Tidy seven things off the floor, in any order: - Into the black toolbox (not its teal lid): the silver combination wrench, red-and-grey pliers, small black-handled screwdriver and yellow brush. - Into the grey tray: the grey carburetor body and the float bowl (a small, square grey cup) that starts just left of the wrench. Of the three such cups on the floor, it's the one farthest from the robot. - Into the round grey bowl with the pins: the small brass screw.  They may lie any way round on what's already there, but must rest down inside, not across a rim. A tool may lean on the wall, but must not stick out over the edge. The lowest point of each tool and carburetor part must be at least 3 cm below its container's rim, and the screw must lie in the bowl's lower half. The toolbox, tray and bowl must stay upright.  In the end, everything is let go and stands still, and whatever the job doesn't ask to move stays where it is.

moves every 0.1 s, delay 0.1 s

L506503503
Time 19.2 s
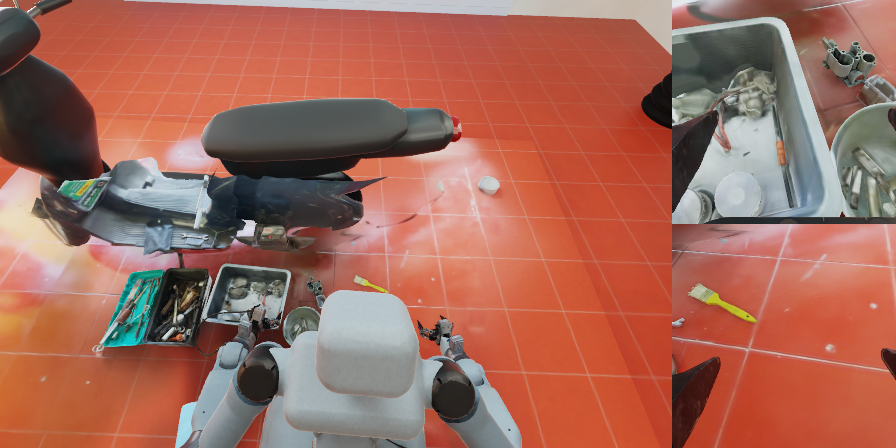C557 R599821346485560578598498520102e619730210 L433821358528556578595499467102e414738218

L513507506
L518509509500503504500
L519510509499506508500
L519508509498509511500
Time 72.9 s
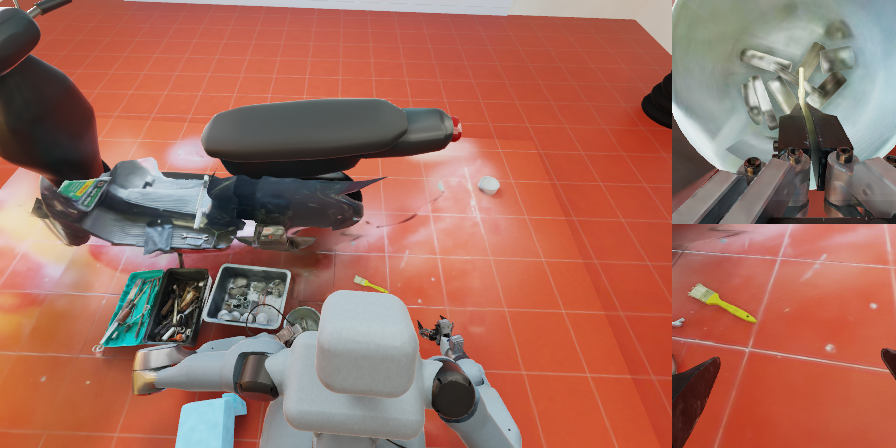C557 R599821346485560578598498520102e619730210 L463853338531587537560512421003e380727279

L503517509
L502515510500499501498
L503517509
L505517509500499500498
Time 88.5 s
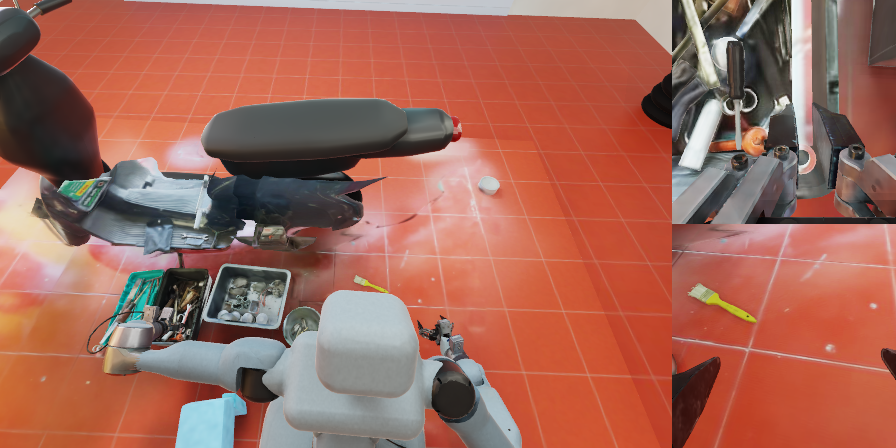C557 R599821346485560578598498520102e619730210 L330844344507592538600495494012e375702288

L487514494e502519498
L491511497
L494513499
L499515500
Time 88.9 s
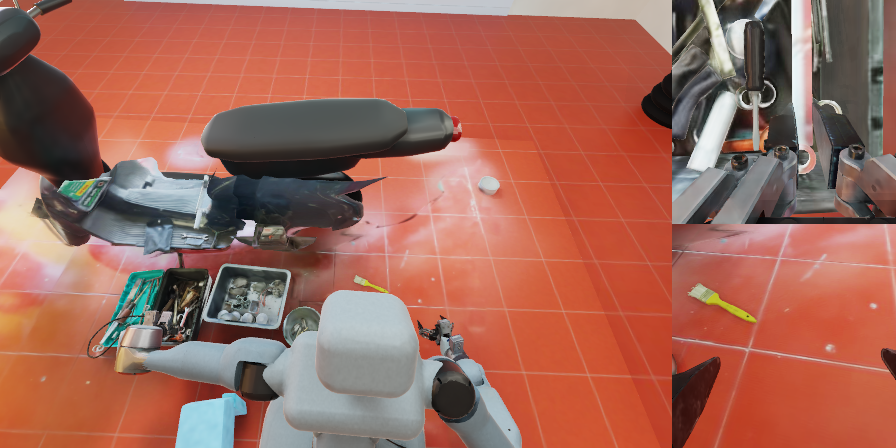C557 R599821346485560578598498520102e619730210 L326851343505592539600497495012e376710289

L497511500500500502490
L496508500
L498508499
L499508499
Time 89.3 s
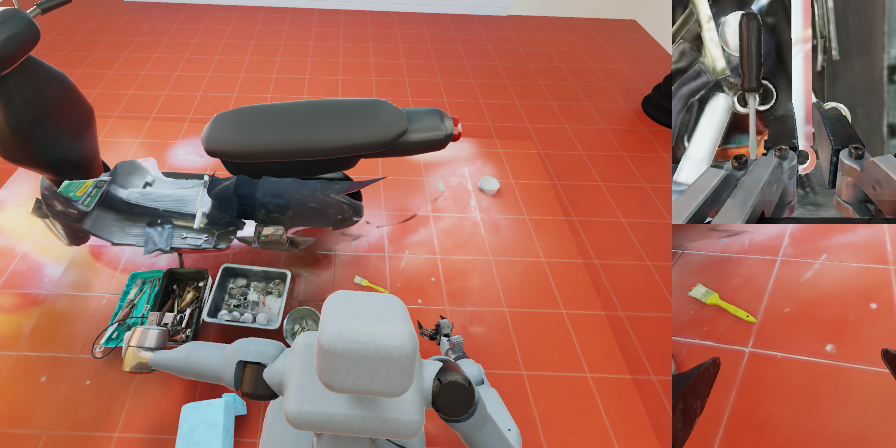C557 R599821346485560578598498520102e619730210 L326856343504592539600498495012e377715290

L498507499
L498506500
L498505500
L498502500
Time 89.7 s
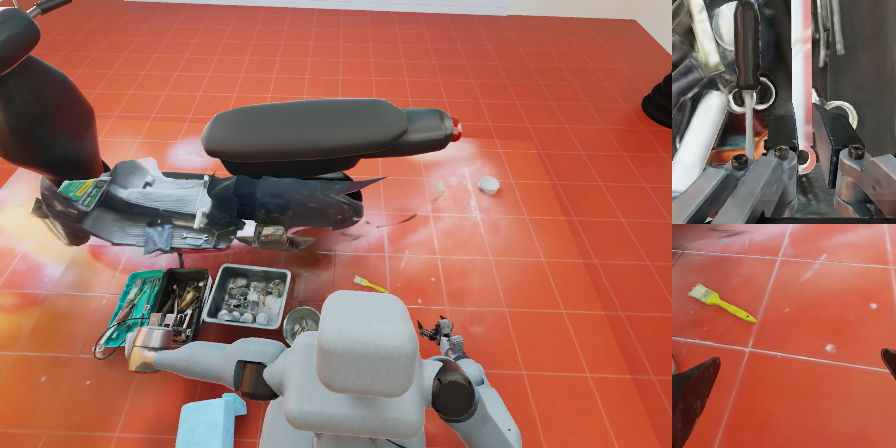C557 R599821346485560578598498520102e619730210 L326859343504592539600498495012e378719291

hold
hold
hold
L499499500501499500515
L500500500501499500515
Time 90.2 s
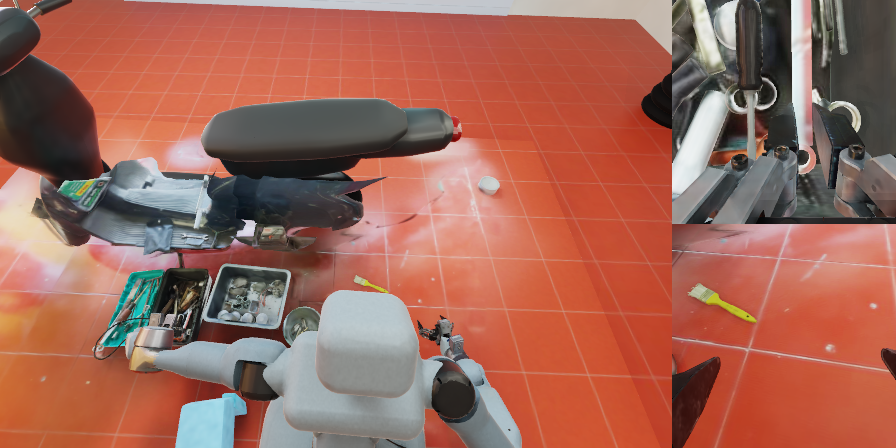C557 R599821346485560578598498520102e619730210 L326859343503592539600498495012e378720291

L500500499500500500512
hold
hold
hold
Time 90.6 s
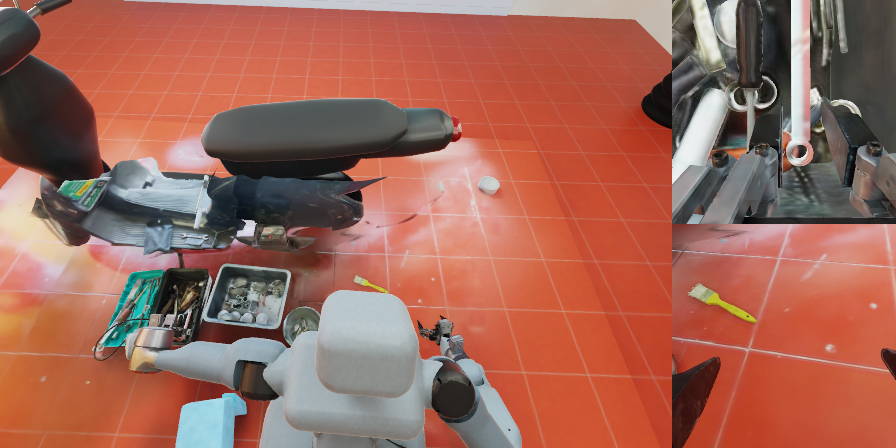C557 R599821346485560578598498520102e619730210 L325859343503592539600498495025e378718291

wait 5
L500489500
L500478500
L501464501500506503500
L506458502500512504500
L515455505501516505500
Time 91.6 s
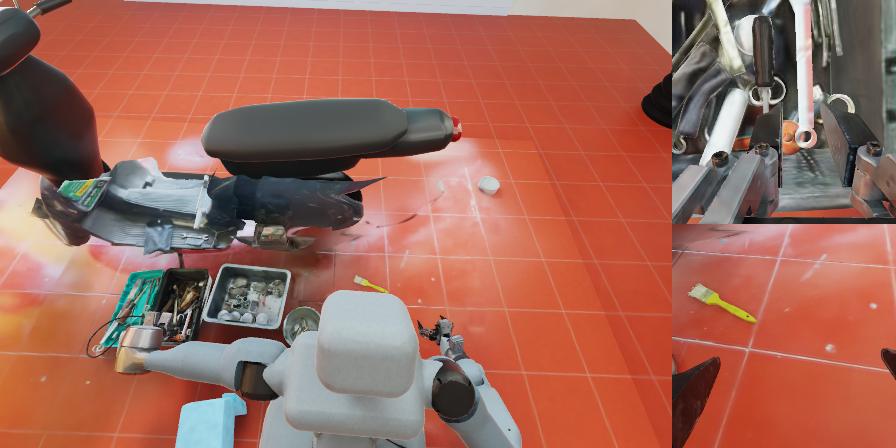C557 R599821346485560578598498520102e619730210 L324848342502592539599502490025e375707289

L520455505500517505500
L532460507500518505500
L537464510501518505500
L544477509500517504500
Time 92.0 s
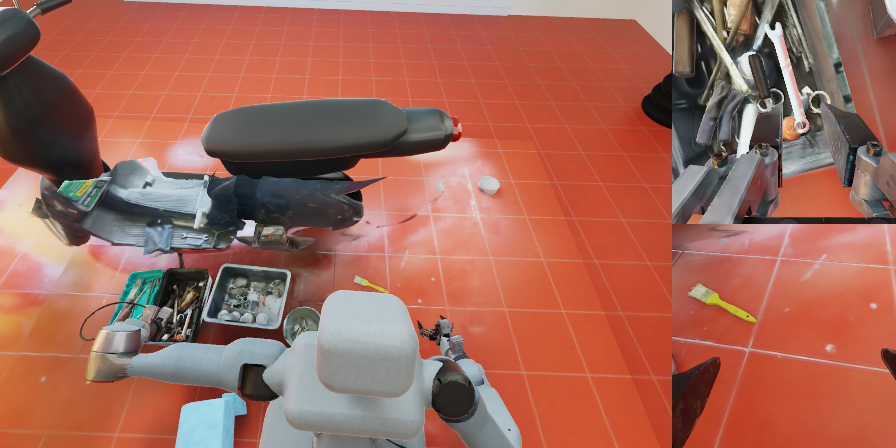C557 R599821346485560578598498520102e619730210 L331830343502593537593512465025e374688283

L543485509500515503500
L535492508500511502500
L533495507500512503500e503486503
L536498506500514504500e503487505
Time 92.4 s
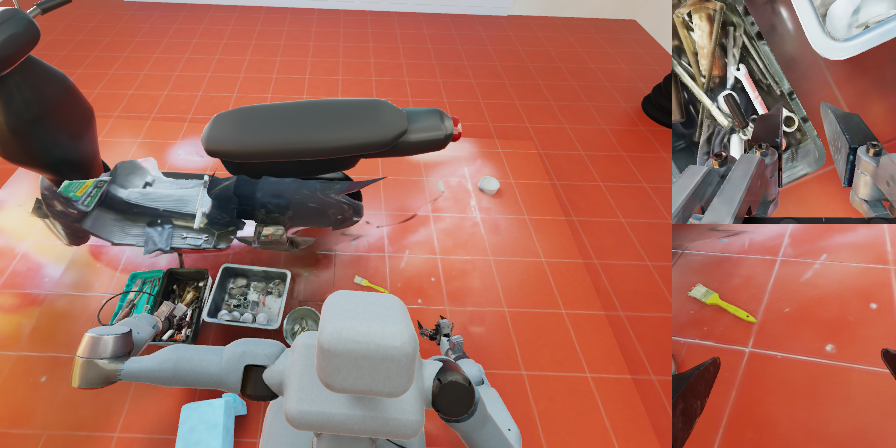C557 R599821346485560578598498520102e619730210 L346824345504593537583517448025e375678280

L533500504499512503500
L534503504499512503506
L535503506499514504506
L532503504500511502505
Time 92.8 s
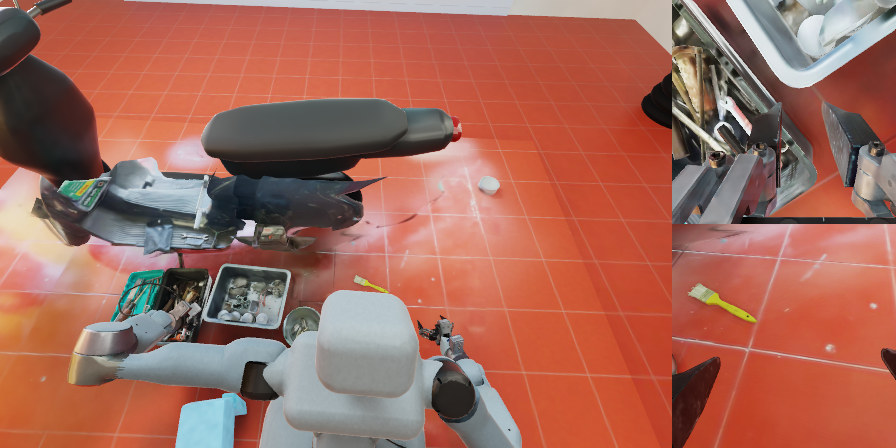C557 R599821346485560578598498520102e619730210 L359824347505594535571521433028e376675281

L531503505500511503508
L533504504499513505507
L533504505499511502505
L534505505499512502500
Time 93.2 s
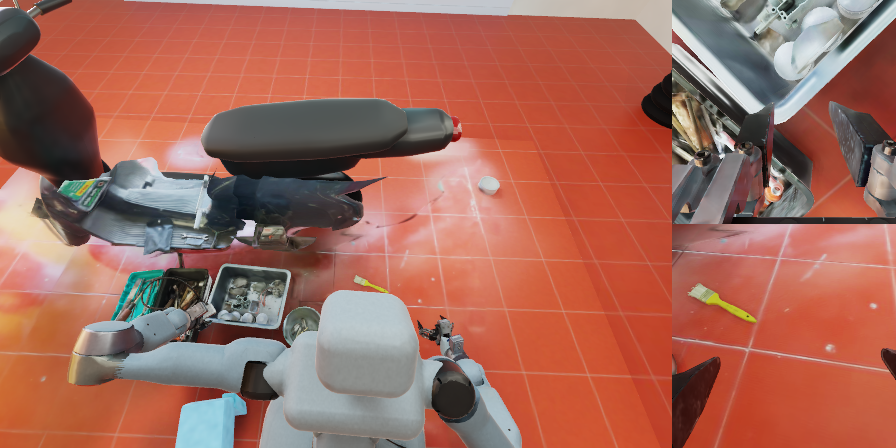C557 R599821346485560578598498520102e619730210 L371825348505594533557525422036e376674281

L534505505499514504500
L533504505500511502500
L533504505499511502507
L534505505499513504507
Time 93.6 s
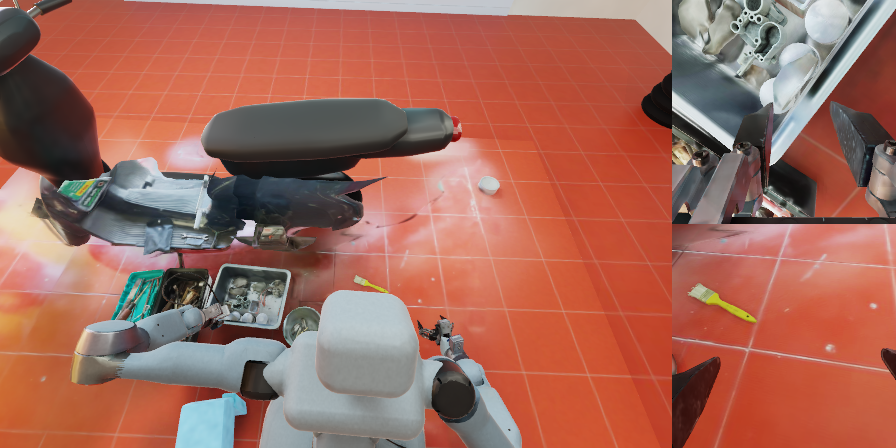C557 R599821346485560578598498520102e619730210 L383827349506595531542526413038e376676282

L535504506499512502505
L535505504499512502508
L535505505499513503507
L536505504499511501505
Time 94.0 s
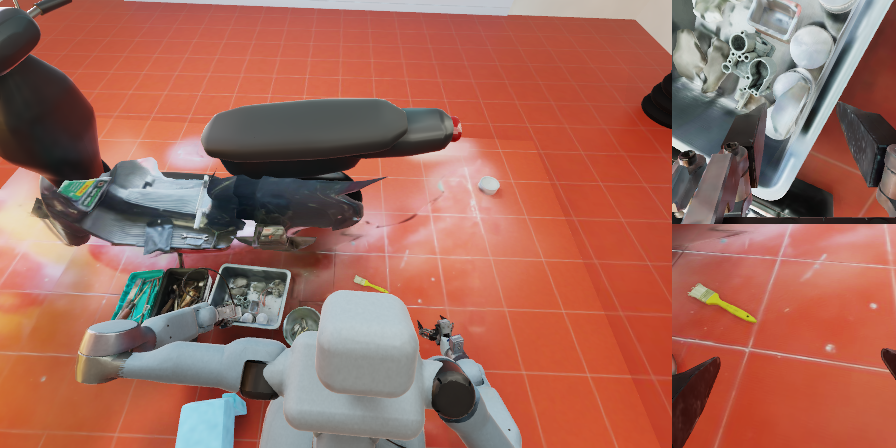C557 R599821346485560578598498520102e619730210 L396829350505596529524527407046e375680283

L535504505499511502500
L536504505498513503500
L536504505498512501500
L535503507499511501507
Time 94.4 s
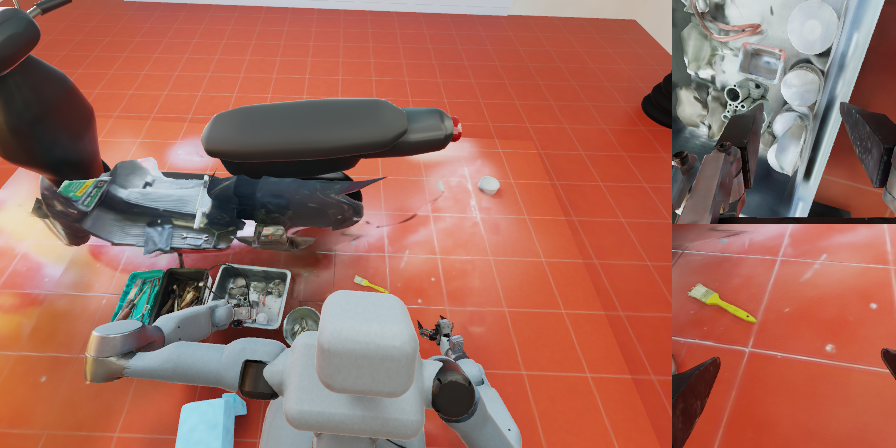C557 R599821346485560578598498520102e619730210 L409831350506597525506525403049e374687284

L535503507499512502507
L536502507499510501506
L534503507499510501509
L536504508499511501507
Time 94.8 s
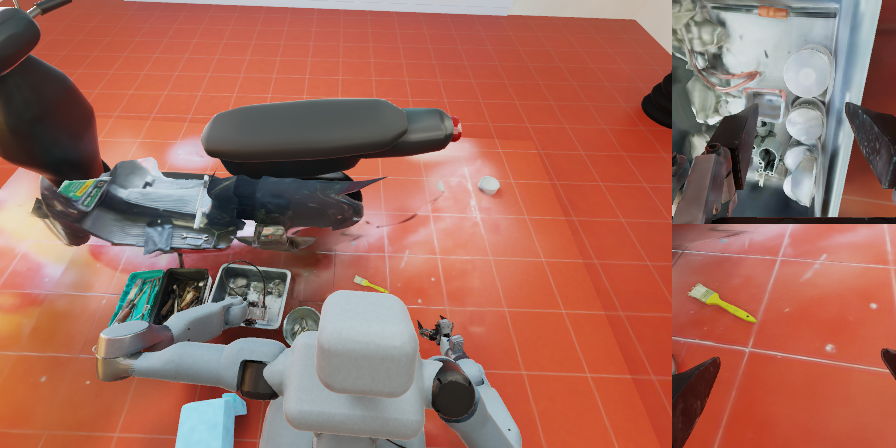C557 R599821346485560578598498520102e619730210 L422833351507597521490522403057e374696286

L534503507499509501505
L534502507499509501508
L536503507498510501507
L534502507499509500505e506534502
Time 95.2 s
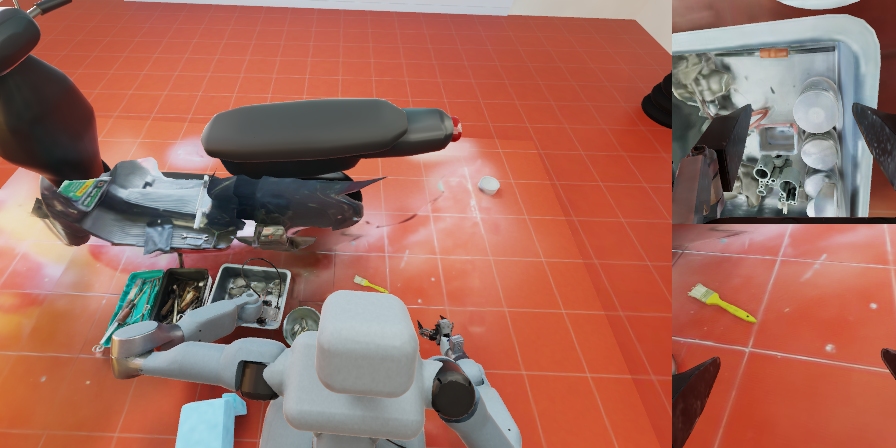C557 R599821346485560578598498520102e619730210 L435835352506598518476519405066e375707288

L533502508499508500500e508535502
L535504505497508500500
L533504506498508499500
L532503508499508500507
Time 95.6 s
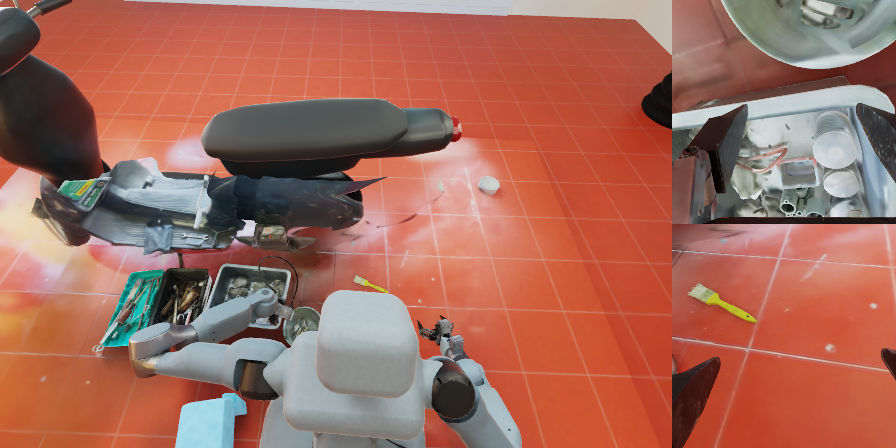C557 R599821346485560578598498520102e619730210 L449836353508599514464516408069e379721291

L533505506498508501507
L533503506498507499505
L531503507498506499508
L533504507498507500507e519533513
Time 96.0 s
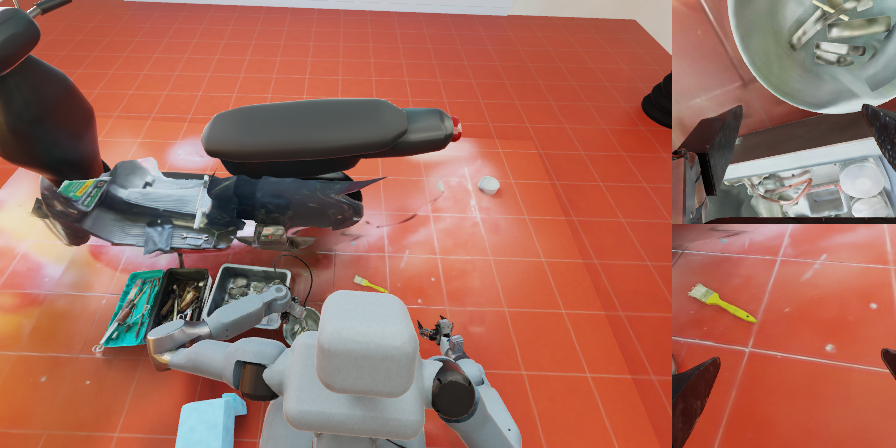C557 R599821346485560578598498520102e619730210 L461838354509599510454513412076e384732296

L533504506498506500505e519531511
L532504506498505499500
L533505507498505499500
L531504507498505499500
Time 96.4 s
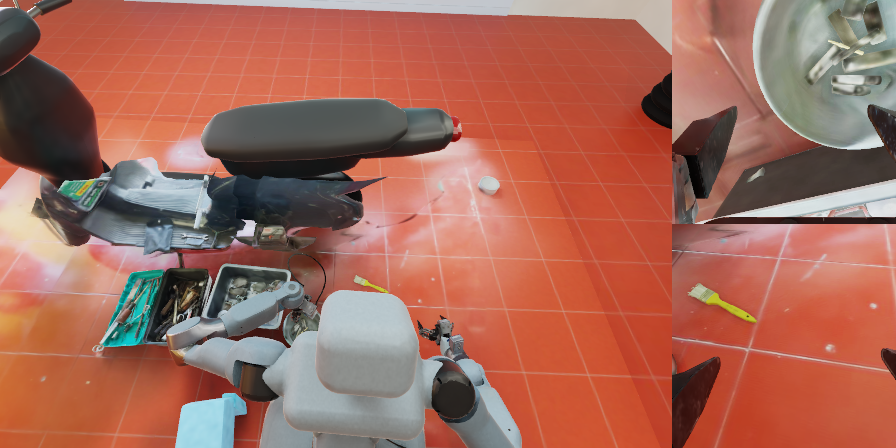C557 R599821346485560578598498520102e619730210 L474840355509599506447510416082e391742301

L531504506498505500500
L533504507498505500500
L532503506498504499500
L529504507497504499500
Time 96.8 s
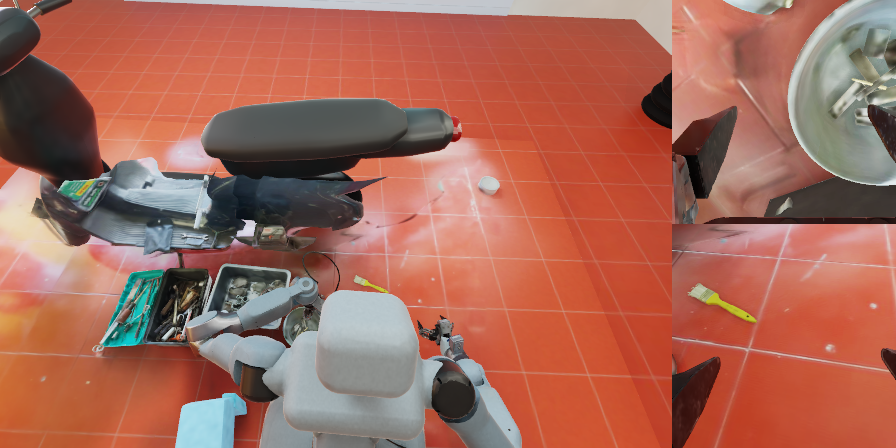C557 R599821346485560578598498520102e619730210 L487841356510599502441508419082e400750308

L532505507497504499500
L530504507498503499500
L530504506498503500500e521504526
L533505507497503500500e524502529
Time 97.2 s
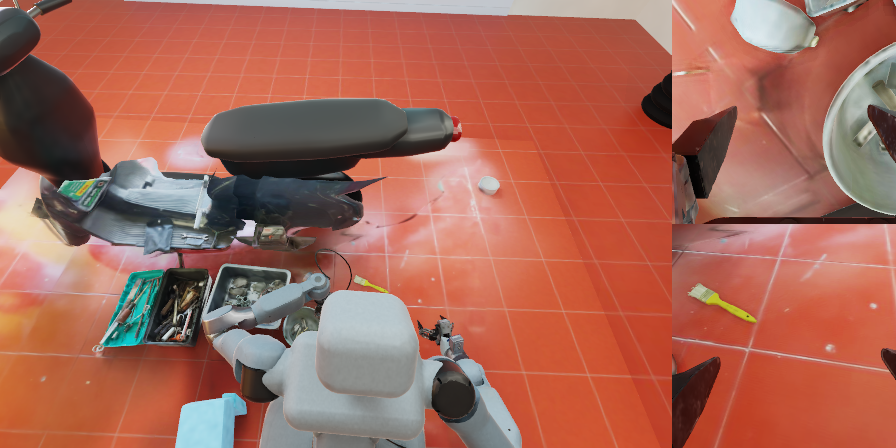C557 R599821346485560578598498520102e619730210 L499843358512599497438505422082e410756315

L530504508498503499500
L528506507498502499500
L531508505497502500500
L531507504498502499500e525501522
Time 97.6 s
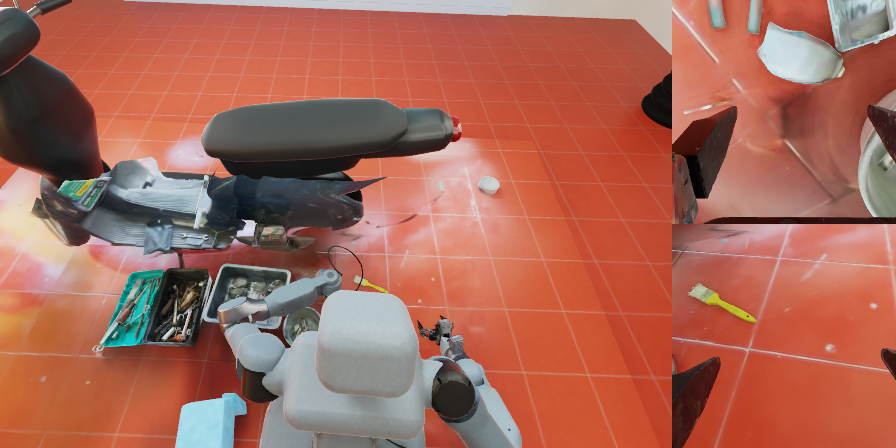C557 R599821346485560578598498520102e619730210 L511845359512599493435503424082e419757323

L529509505498502499500e524498522
L528513507498502500500
L529511505
L525516504498501500500
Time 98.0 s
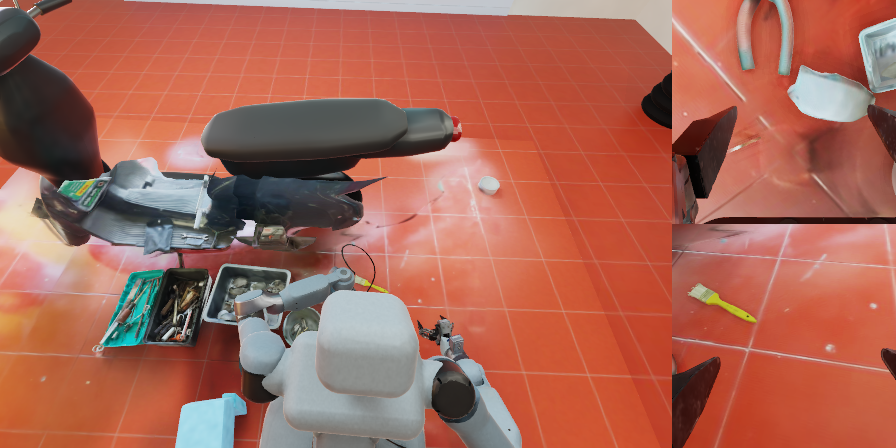C557 R599821346485560578598498520102e619730210 L524848360514598489433501426082e431759330

L524519503497501500500e527501513
L523519502e525499513
L510511504
L505512501499500500500
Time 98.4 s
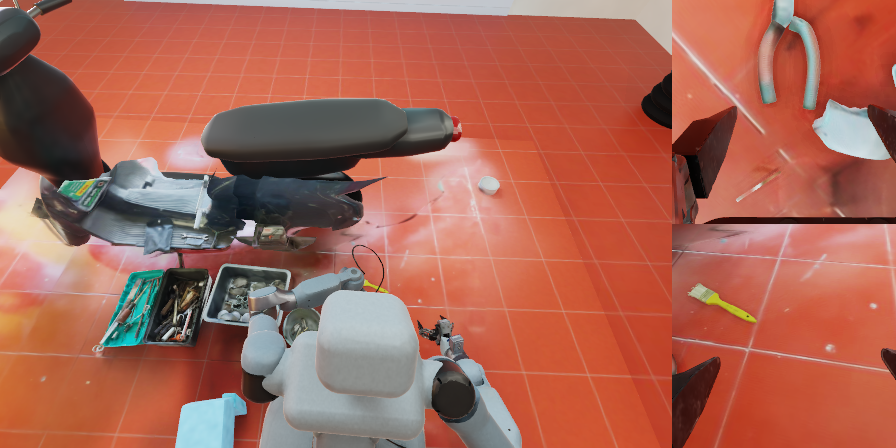C557 R599821346485560578598498520102e619730210 L533855360514598486432499427082e440760333

L505514501
L505514500
L504512498e506498504
L504510498e505497506
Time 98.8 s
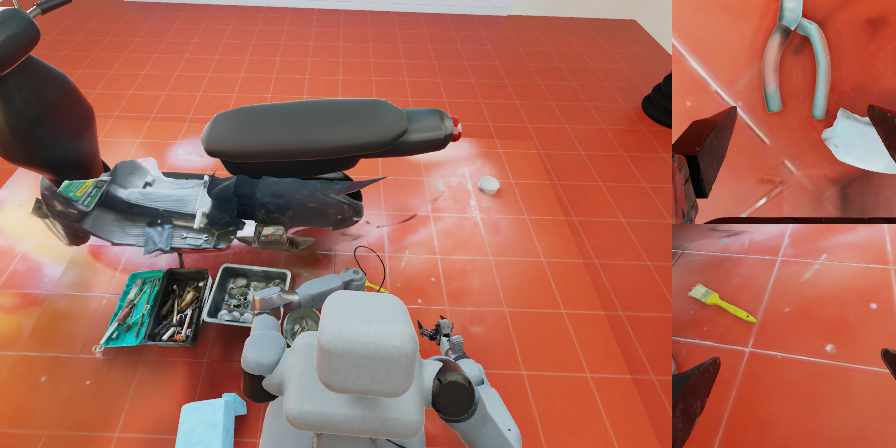C557 R599821346485560578598498520102e619730210 L535859361514598485432499427082e443760334

L502508501500501500500
L503507501
L503507500
L504507499
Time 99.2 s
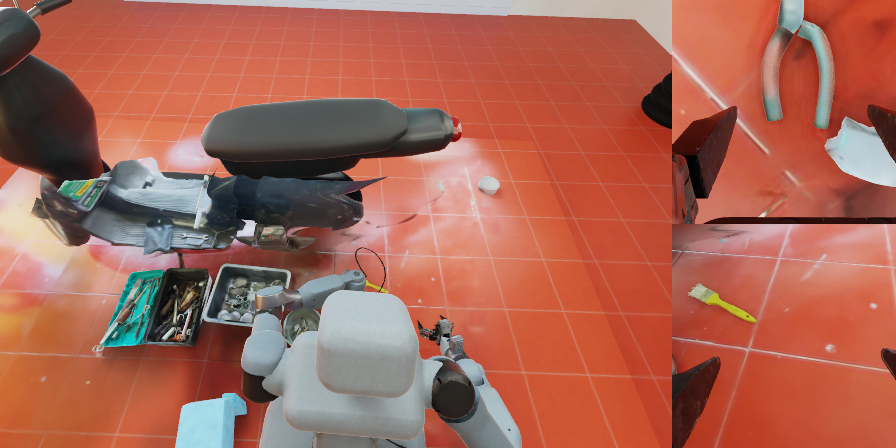C557 R599821346485560578598498520102e619730210 L536862361514598485432499427082e445760335

L503505498
L501503498
hold
hold
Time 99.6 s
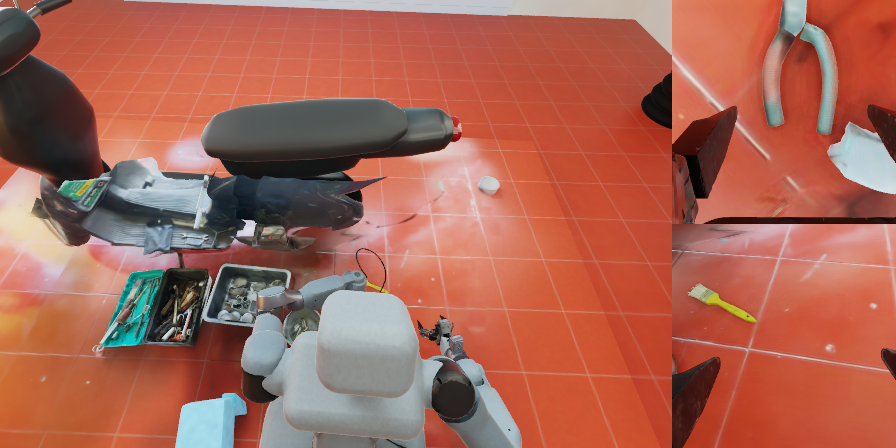C557 R599821346485560578598498520102e619730210 L537864360514598485432499427082e447761334

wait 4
L501506499499499500500
L501512498
L501516497499498500500
L500516497500497500500
L502522496
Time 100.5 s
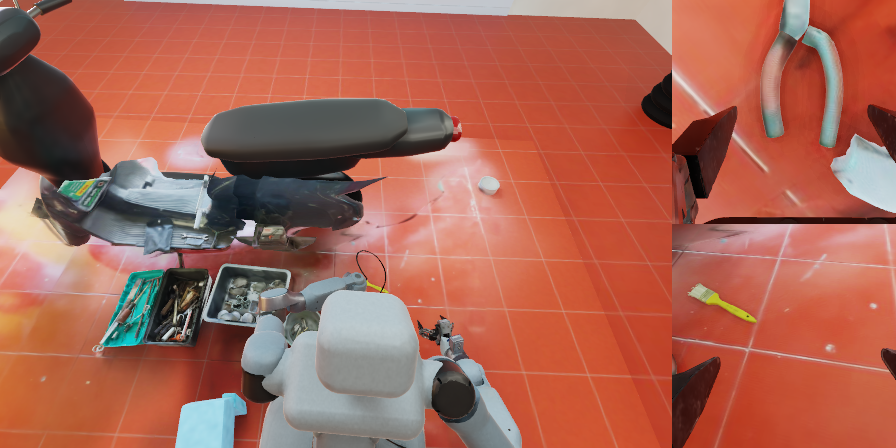C557 R599821346485560578598498520102e619730210 L537869360515598485433499426082e449762333

L503528496
L501523496
L498515498
L499508500500500501488
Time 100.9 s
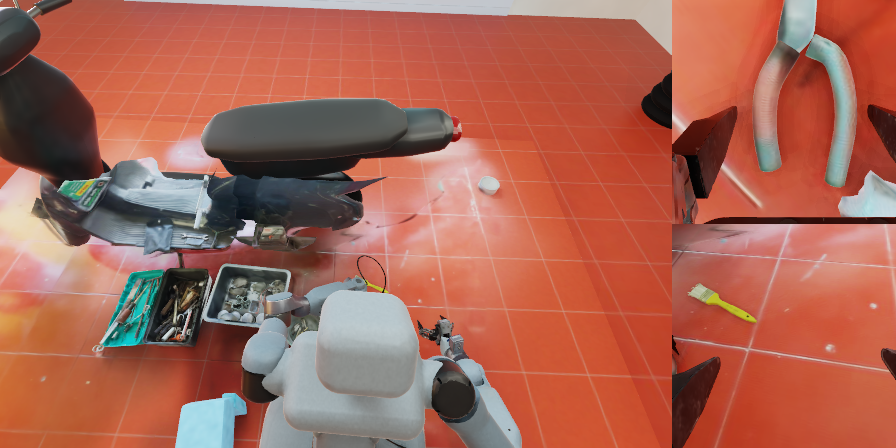C557 R599821346485560578598498520102e619730210 L539877358515598485434499425082e452765331

L500504500500500500488
L500502500500500500460
L499501500500500500460
L497501499499500501460
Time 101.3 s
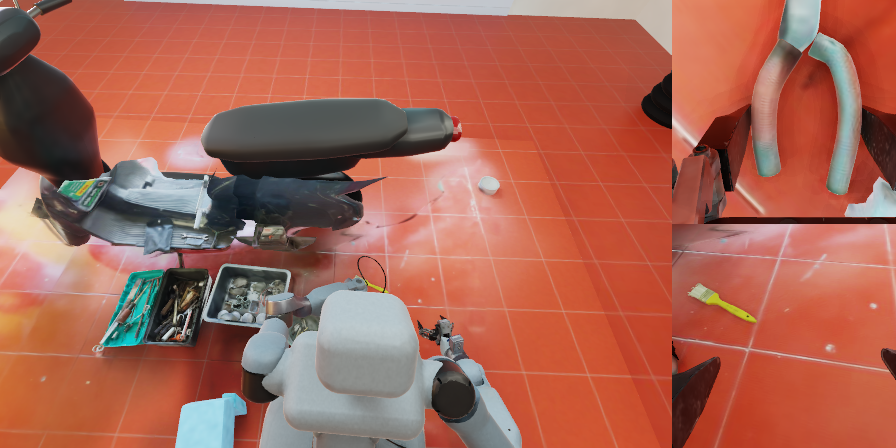C557 R599821346485560578598498520102e619730210 L539878359515598485433499425062e454765330

L497502499499500501460
L497502499499500501460
L497502499500499500460
L497493502
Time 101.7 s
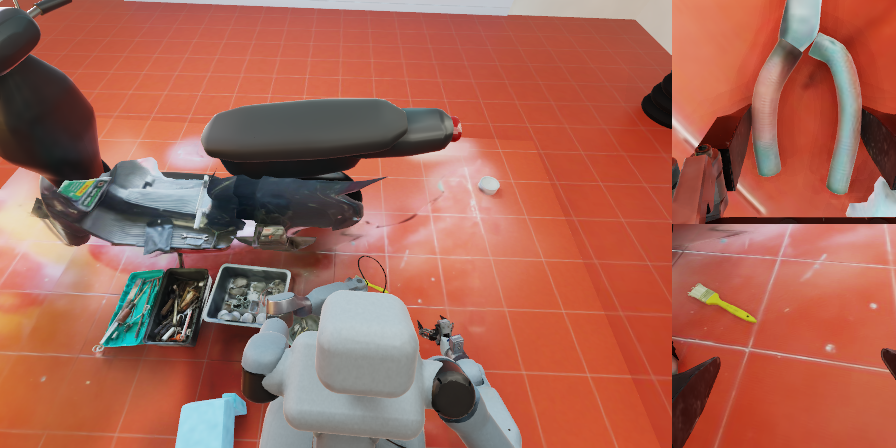C557 R599821346485560578598498520102e619730210 L539878359515598485433499426062e454765331

L497484505
L500465512
L504449521
L505463517
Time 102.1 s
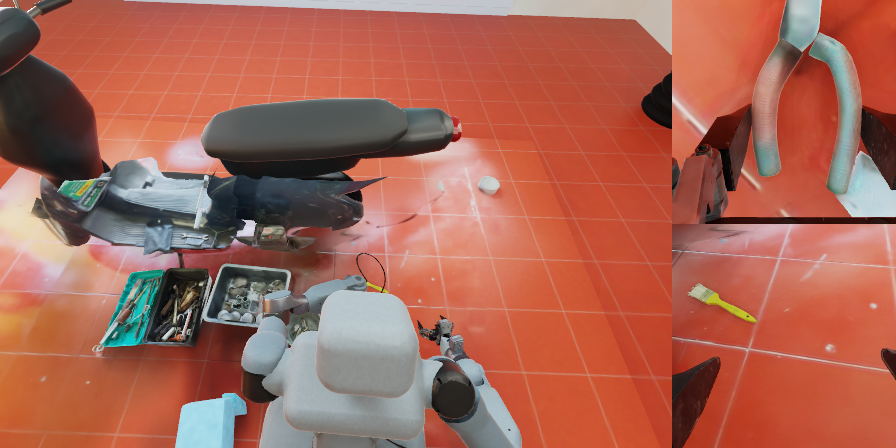C557 R599821346485560578598498520102e619730210 L537871360514598484434497425062e451763332

L504484509
hold
hold
hold
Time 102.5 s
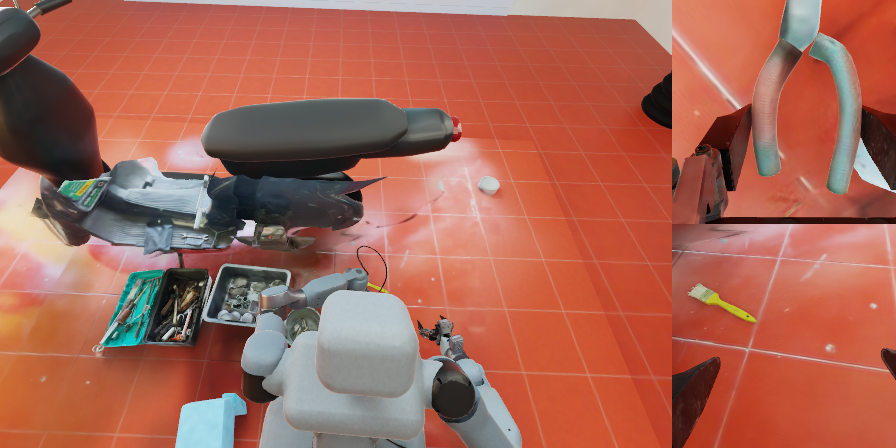C557 R599821346485560578598498520102e619730210 L539864364515598485434499425062e449760335

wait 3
L499489500
L499478499
L490468501500498501490
L481462501501495501490
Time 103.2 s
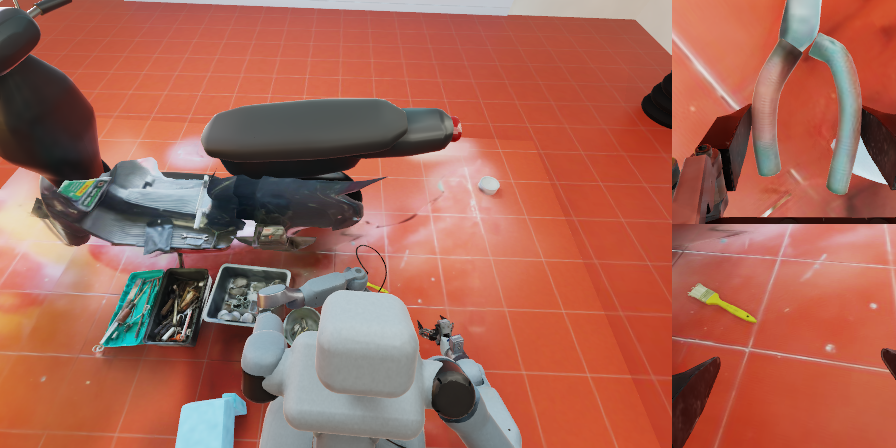C557 R599821346485560578598498520102e619730210 L537859362514598484435497424062e445759336

L473469500501494501490
L472477497501494501490e467486499
L474483496500495501490e471487499
L471487498501495501490
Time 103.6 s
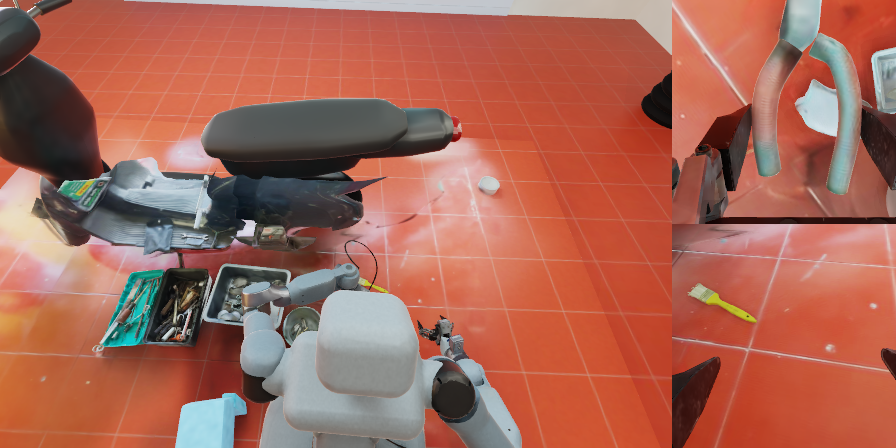C557 R599821346485560578598498520102e619730210 L526849362513598485442496419062e433755336

L468489497501494501490
L471491496501494501490
L472493495500494501490
L470494495500493501490
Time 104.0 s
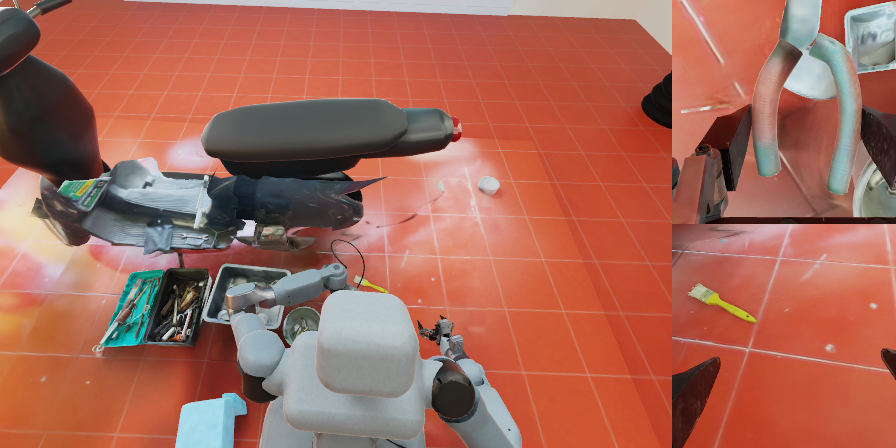C557 R599821346485560578598498520102e619730210 L513845362512598487449495414062e422751333

L471495497500494502490
L471495496500494502490
L469495495501493501490
L470497496501493502490
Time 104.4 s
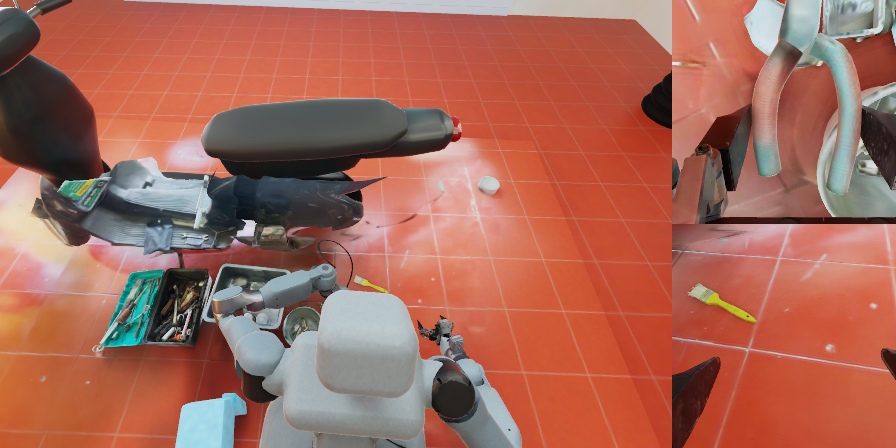C557 R599821346485560578598498520102e619730210 L500843361510599489458494410062e413748328

L472496495500493502490
L470495496501492501490
L469496498501492501490
L470496496501492502490
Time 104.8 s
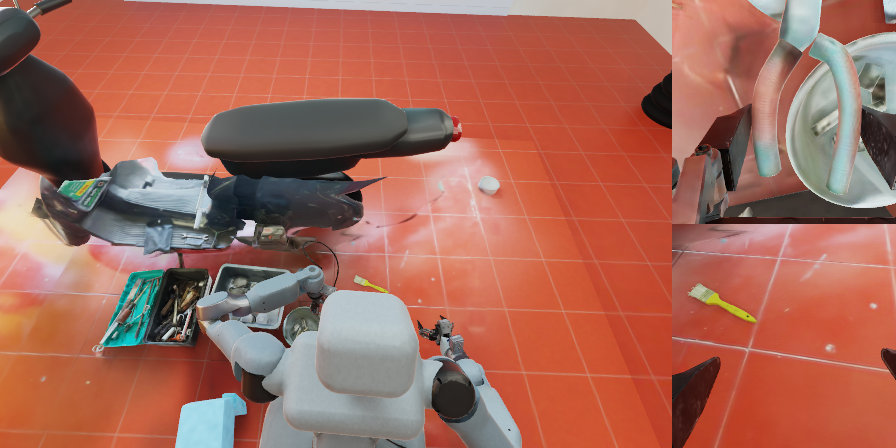C557 R599821346485560578598498520102e619730210 L487842360509599490468494405062e403744322

L469495496501492502490
L471496496501493502490
L470496497501492502490
L468496496501491501490
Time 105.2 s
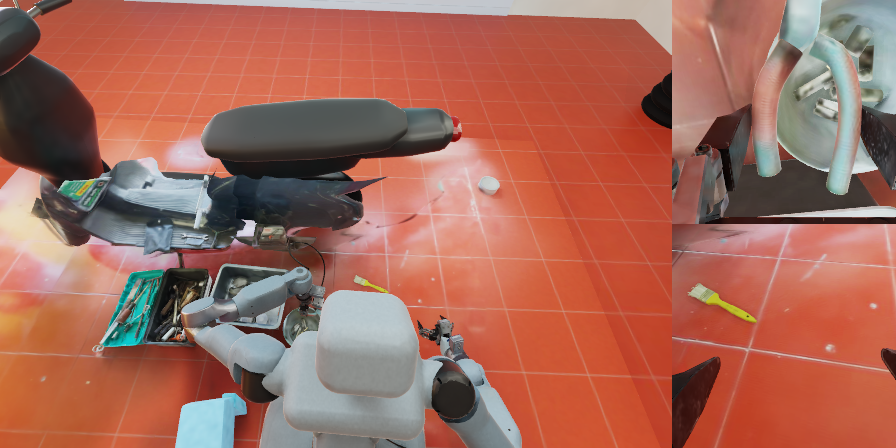C557 R599821346485560578598498520102e619730210 L475840359507599492479494402062e396741315

L470497495501491501490e489503469
L470497496501492502490
L469496495501491501490
L469496497501491502490
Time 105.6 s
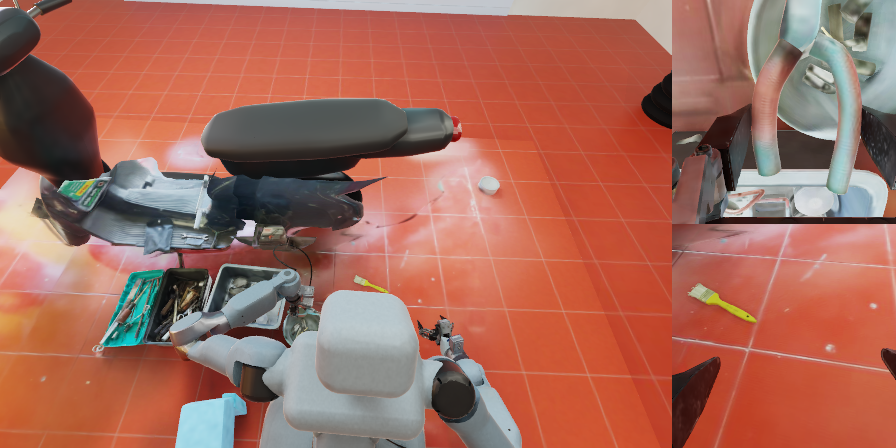C557 R599821346485560578598498520102e619730210 L463839358506600494491495401062e392742302

L469496497501491502490
L469496495501490501490
L468497496501491502490
L468497496502491502490
